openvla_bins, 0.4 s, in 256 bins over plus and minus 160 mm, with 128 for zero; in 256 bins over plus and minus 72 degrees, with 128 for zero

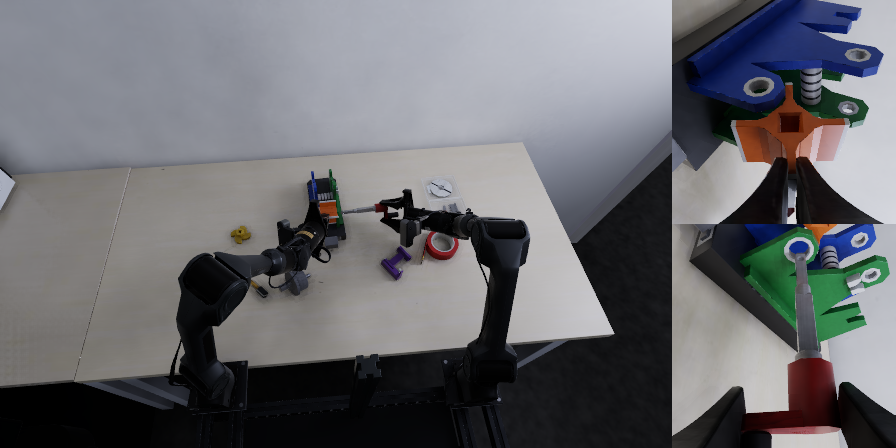R 146 -35 1129, -84 -20 51, -9 -87 -48, 51. L -33 -16 1054, 32 -43 84, -1 -89 -45, 5. Camera 1005, -1 -54 -84

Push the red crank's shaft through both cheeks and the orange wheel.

128 128 128 128 128 128 25 130 127 128 128 128 128 0
